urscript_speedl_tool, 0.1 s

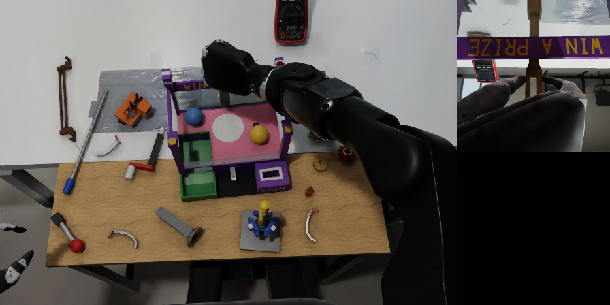R -30 682 489, -8 62 78, -100 -1 -9, 21, tips -6 89 168, -6 136 176, -16 97 119, -34 98 119, -51 98 109. L -337 659 138, 64 58 51, -30 -42 85, 30, tips -14 93 170, -15 147 177, 1 103 122, 22 107 121, 38 110 118. Camera 872, -3 92 40, 100 3 0

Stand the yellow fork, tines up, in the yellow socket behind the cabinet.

speedl(in_tool([0.016, 0.011, 0.000, 0.00, 0.00, 0.00]), a=5) # right
rq_move(150) # right
set_thumb([0.000, -0.034, 0.009]) # right
set_index([0.000, 0.044, 0.009]) # right
set_middle([0.000, 0.000, 0.000]) # right
set_ring([0.000, 0.000, 0.000]) # right
set_little([0.000, 0.000, 0.000]) # right
speedl(in_tool([0.000, 0.000, 0.000, 0.00, 0.00, 0.00]), a=5) # left
rq_move(165) # left
set_thumb([0.000, 0.000, 0.000]) # left
set_index([0.000, 0.000, 0.000]) # left
set_middle([0.000, 0.000, 0.000]) # left
set_ring([0.000, 0.000, 0.000]) # left
set_little([0.000, 0.000, 0.000]) # left
